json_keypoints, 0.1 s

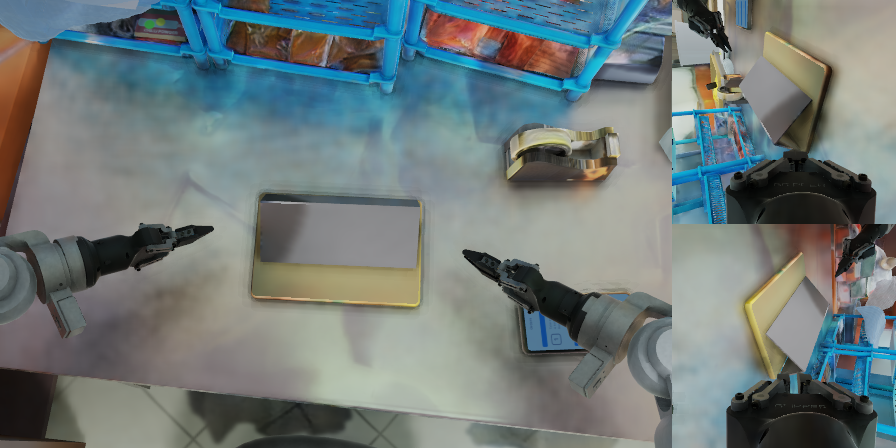R 434 -189 88, 46 78 -42, 19 37 91, 10. L 435 189 78, 46 -77 -45, -17 42 -89, 0. Camera 153 -28 1119, 29 3 -96, 11 -99 0
{"right": {"points": [378.4, -282.4, 138.0, 430.8, -194.1, 74.2, 436.6, -183.0, 101.4]}, "left": {"points": [380.2, 281.2, 131.4, 433.3, 193.2, 68.7, 436.7, 184.8, 86.5]}}

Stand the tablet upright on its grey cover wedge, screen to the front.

{"right": {"points": [385.0, -276.8, 127.5, 436.8, -186.2, 67.4, 440.0, -178.2, 85.5]}, "left": {"points": [377.1, 276.7, 124.5, 429.5, 188.8, 61.0, 432.5, 180.1, 78.7]}}
